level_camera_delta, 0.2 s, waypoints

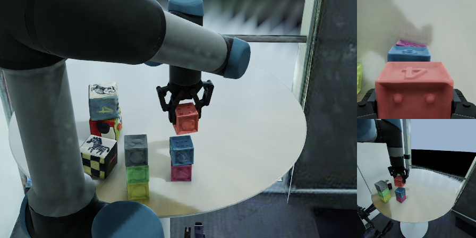R 15 687 1003, 0 100 0, 97 0 23, 49. Camera 873, 0 57 82, 100 0 0

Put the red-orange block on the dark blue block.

R494515498500500500460
